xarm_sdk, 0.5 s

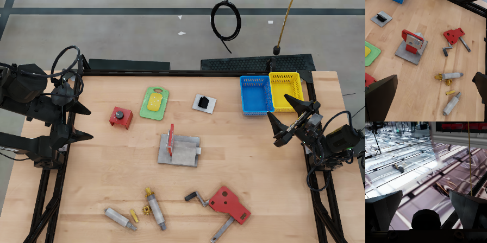R 108 -273 237, 69 69 20, -71 70 6, 80. L 0 247 345, -2 -70 -72, -92 -27 28, 79. Camera -297 2 1028, 41 1 -91, 1 -100 -1
right.set_servo_cartesian([108.5, -272.7, 236.9, 17.3, 78.1, 62.6])
right.set_gripper_position(850)
left.set_servo_cartesian([0.2, 247.2, 345.1, 158.6, -39.8, -59.9])
left.set_gripper_position(843)

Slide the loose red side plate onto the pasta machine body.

left.set_servo_cartesian([-22.7, 100.6, 325.5, 163.5, -40.8, -80.7])
